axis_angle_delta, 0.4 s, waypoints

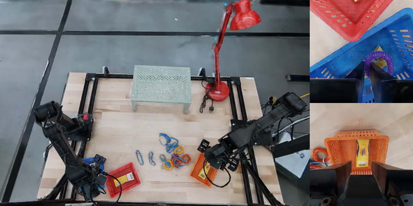R -160 -243 90, -22 11 -97, -52 -85 2, 32. L -239 327 42, 2 1 -100, -92 38 -2, 6. Camera -300 40 1019, 43 0 -90, 2 -100 1

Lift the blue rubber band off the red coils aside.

right position: -0.9 6.2 -0.3; rotation: -0.41 -0.34 -0.85 23.9; gripper: 2.1
left position: 0.9 -1.9 3.8; rotation: 0.83 0.56 0.00 1.3; gripper: 2.0
